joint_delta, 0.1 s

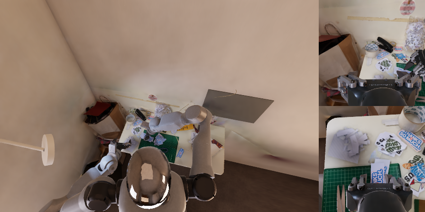R joints -149 -83 74 86 102 -27 -1, 473 64 20, 13 31 -94, 94 -35 1, 48. L joints 95 -34 -22 -139 -65 29 -41, 412 212 150, 80 -14 -58, -16 -99 2, 102. Camera -126 -27 1333, 57 -2 -82, -5 -100 0

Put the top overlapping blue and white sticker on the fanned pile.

R495499499496498503502501
